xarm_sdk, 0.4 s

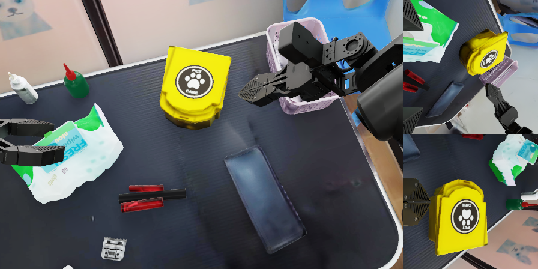R 487 -161 112, 22 62 -76, 94 -34 0, 0. L 440 196 144, 0 -87 -49, -70 -35 62, 108. Camera 142 -1 827, 36 -7 -93, -19 -98 0
right.set_servo_cartesian([487.0, -161.0, 112.5, 179.9, -41.0, 70.1])
right.set_gripper_position(0)
left.set_servo_cartesian([439.9, 196.4, 144.0, 128.6, -37.6, -26.3])
left.set_gripper_position(850)

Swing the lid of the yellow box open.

right.set_servo_cartesian([487.4, -160.5, 109.2, 180.0, -41.0, 70.0])
left.set_servo_cartesian([406.1, 181.4, 165.8, 129.0, -37.6, -26.3])
